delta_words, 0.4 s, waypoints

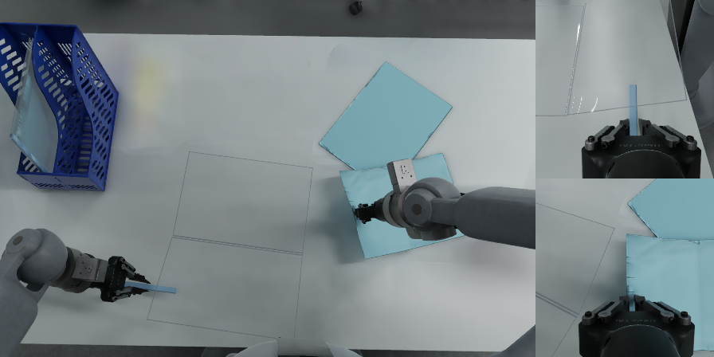R 202 1157 279, -26 95 19, 95 21 24, 9. L -266 1184 118, 48 88 -6, -13 0 -99, 15. Camera 1249, 0 96 30, 100 0 0

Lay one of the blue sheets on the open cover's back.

R left 155 down 6 away 37 tipnear 3 cw 22 tipleft 15 close 9 L right 0 tipaway 0 close 15
